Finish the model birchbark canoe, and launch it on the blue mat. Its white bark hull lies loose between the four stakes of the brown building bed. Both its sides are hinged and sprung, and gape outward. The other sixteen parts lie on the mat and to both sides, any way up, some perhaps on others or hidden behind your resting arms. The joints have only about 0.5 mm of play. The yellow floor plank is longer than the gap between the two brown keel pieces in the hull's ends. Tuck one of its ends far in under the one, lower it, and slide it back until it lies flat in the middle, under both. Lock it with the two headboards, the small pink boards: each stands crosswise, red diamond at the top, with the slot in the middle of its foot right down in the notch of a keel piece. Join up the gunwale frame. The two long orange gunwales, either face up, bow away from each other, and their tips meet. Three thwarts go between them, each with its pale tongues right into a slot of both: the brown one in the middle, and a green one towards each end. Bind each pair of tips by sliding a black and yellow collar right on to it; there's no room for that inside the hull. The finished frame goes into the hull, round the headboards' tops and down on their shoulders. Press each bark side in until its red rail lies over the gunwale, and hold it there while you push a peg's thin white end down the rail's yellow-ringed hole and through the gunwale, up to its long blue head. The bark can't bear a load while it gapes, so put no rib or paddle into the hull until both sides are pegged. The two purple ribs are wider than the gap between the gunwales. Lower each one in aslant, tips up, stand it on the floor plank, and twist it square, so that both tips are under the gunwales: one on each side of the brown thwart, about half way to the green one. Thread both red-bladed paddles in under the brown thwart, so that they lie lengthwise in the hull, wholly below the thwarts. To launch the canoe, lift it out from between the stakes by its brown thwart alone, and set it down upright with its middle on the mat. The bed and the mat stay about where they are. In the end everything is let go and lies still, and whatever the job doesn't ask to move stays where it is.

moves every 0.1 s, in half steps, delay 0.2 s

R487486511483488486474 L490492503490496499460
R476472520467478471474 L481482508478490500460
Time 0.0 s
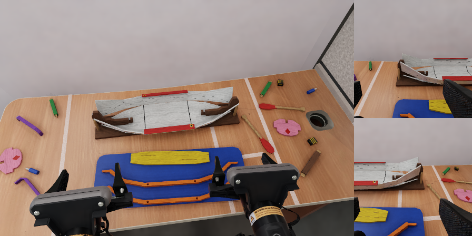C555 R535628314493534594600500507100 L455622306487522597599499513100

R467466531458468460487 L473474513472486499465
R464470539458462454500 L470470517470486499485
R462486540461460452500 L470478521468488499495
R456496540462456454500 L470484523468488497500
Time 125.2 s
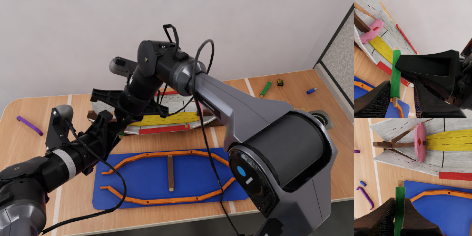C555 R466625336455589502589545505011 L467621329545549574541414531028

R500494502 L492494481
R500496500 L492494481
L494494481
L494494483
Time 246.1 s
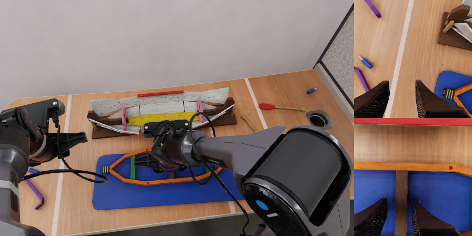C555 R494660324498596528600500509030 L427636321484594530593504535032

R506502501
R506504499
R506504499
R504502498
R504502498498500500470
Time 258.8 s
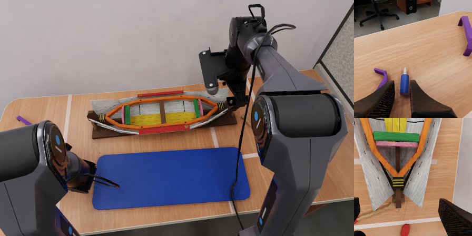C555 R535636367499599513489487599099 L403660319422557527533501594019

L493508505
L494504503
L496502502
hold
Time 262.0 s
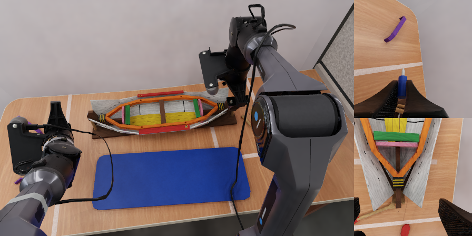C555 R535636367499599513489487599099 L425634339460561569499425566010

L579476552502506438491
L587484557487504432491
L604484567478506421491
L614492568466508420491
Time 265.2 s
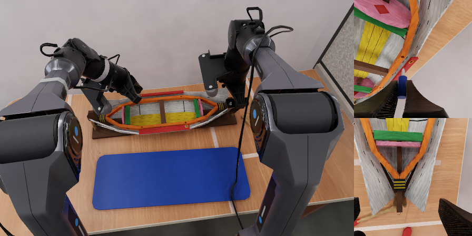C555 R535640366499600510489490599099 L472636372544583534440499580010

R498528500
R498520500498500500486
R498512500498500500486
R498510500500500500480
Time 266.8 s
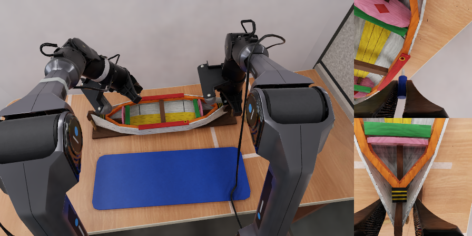C555 R535649366499600506489494599033 L472636372544583534440499580010

R498504500500500500506
R498504500
hold
hold
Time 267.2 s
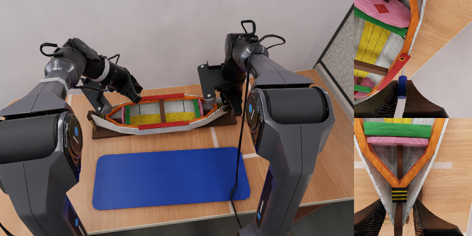C555 R536649366499600506489494599033 L472636372544583534440499580010

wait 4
L498506498
L500512498
L498516498
L498522496
L498522496
L496522498
L496518500
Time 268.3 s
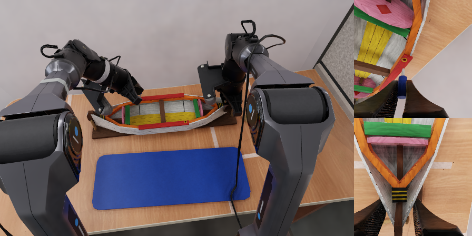C555 R536649366499600506489494599033 L472637371545583533441500581010

L496516500
L496514502
L496514500
L496512500
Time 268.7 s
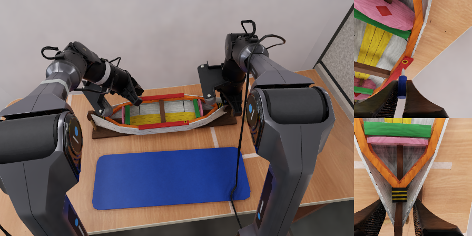C555 R536649366499600506489494599033 L472638371545583534441500581010

L498510500
L498506500
L498504500
hold
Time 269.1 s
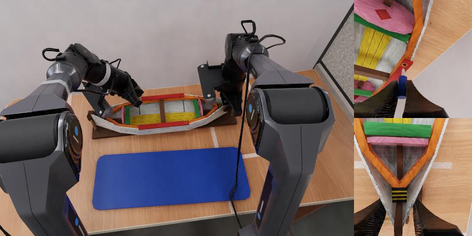C555 R536649366499600506489494599033 L472639371545583534441500580010

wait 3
L498500502
L496502504
L498502502
hold
L498496502
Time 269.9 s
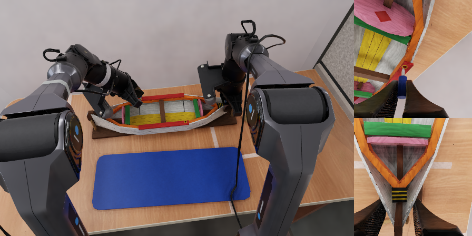C555 R536649366499600506489494599033 L472640371545583533441500580010

L498496502
L500496502
L500496502
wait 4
L500502502
L500508502
L500514502
L498520502
L498522500
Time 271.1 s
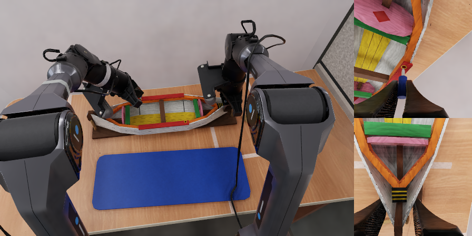C555 R536649366499600506489494599033 L472640371545583533441500581010

L498526500
L498526500
L496524500
L496524500
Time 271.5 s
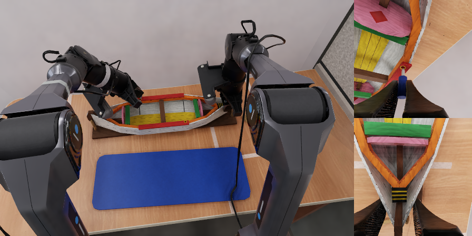C555 R536649366499600506489494599033 L472640371546582534441499581010

L496524500
L496524500
L496526500
L496524500
L500500500500500500491
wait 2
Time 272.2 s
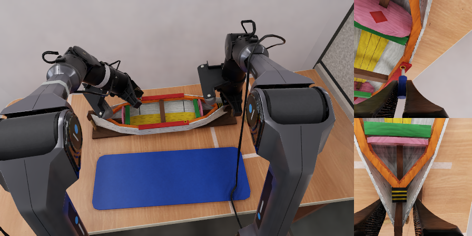C555 R535649366499600506489494599033 L472640371546582534441500581010

hold
L500500500
L500496498
L498496496
L496496496
L496498496
L498498496
L498496496
L498496496
L498496496
L500498496
L500498496
L500498496
L500498496
L500498496
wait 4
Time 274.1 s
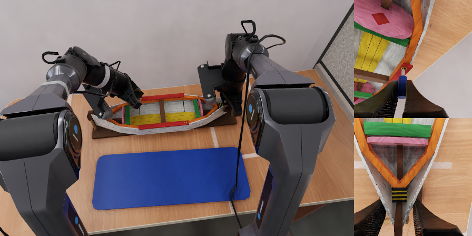C555 R536649366499600506489493599033 L472641371546582534441500581010

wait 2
L500502500
L500506500
L500512502
L500516500
L500514502
L502518502
L502522502
L502520502
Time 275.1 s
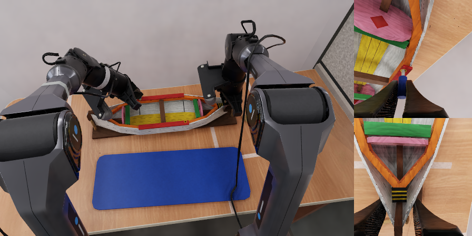C555 R536649366499600506489493599033 L472641371545582534442498581010

L502518500
L502514500
L502514500
L502512500
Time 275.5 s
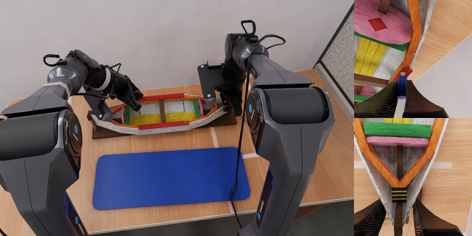C555 R536649366499600507489493599033 L472642371545582534442498581010

L502512500
L502510500
L502506500
hold
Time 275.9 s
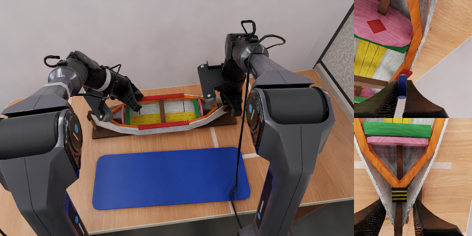C555 R535649366499600507488493599033 L472643371546582534442499581010

hold
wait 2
L500500500500500500519
L500500500500500500519
L500500500500500500514
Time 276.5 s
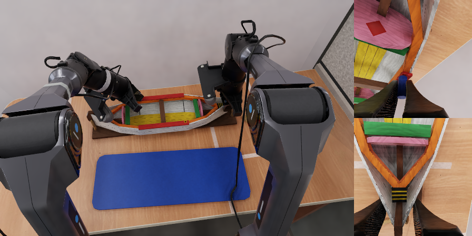C555 R535649366499600507488493599033 L472644371546582534441499581012

hold
hold
hold
hold
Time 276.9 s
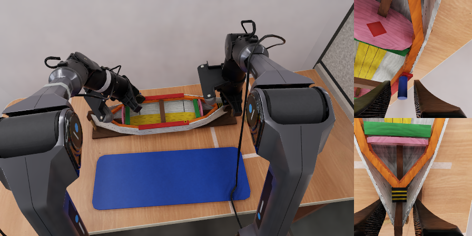C555 R535649366499600507488493599033 L472644371546582534441500581028

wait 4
R500498500500500500517
R500496498500500500517
R500490498500502500529
R504478500502502500521
R506468503502502500530
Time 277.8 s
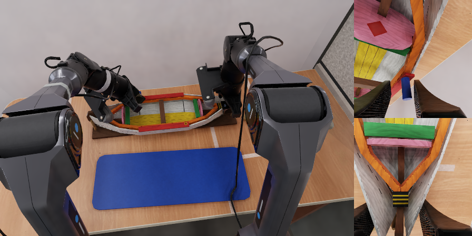C555 R535650366499600505488495599054 L472644371546582534441500581028

R506462503504502500521
R506446503504502500519
R506434501504502500510
R506440501504502500505
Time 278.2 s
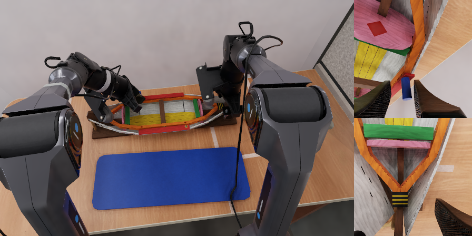C555 R535650366499600505488495599091 L472644371546582534441500581028

R506452501
R506462501
R506466501
R506466503
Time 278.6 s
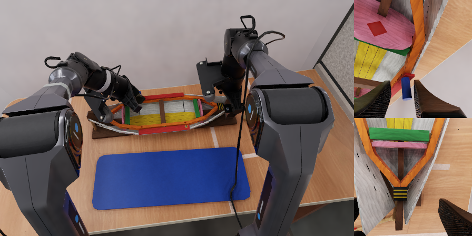C555 R535646366499600505488495599099 L472644371546582534441500581028

R506474503
R504484500
R502494500
hold
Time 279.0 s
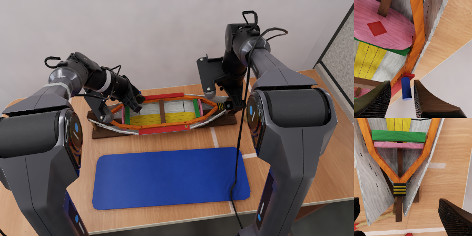C555 R535642366499600507488493599099 L472644371546582534441500581028

hold
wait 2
R506472503512504499500 L500468498502504502500
R512442503522510498500 L500438498502506502500
R529436509527530495500 L490434495513526515500
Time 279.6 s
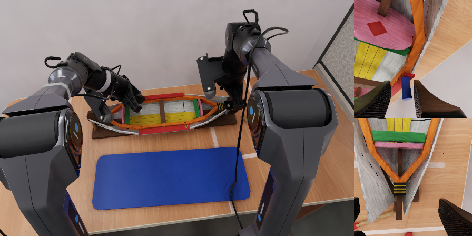C555 R535641366499600507488493599099 L472644371546582534441499581028

R545446513527548493500 L483444488521546528500
R561466516521568490460 L478464484530562539500
R571480517515578489460 L474476483532570543500
R574490520515584489463 L474482483534574546500
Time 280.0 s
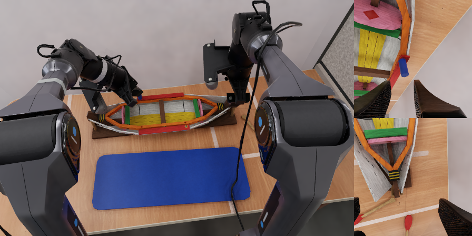C555 R538631367503598519507480598091 L471635371545583534454489588028

R576492522517584490483 L473482485534576546500
R578504522519584490494 L473482485532576543540
R578512522521584490500 L471484485532576543540
R580516522521584492500 L471484485532578543540
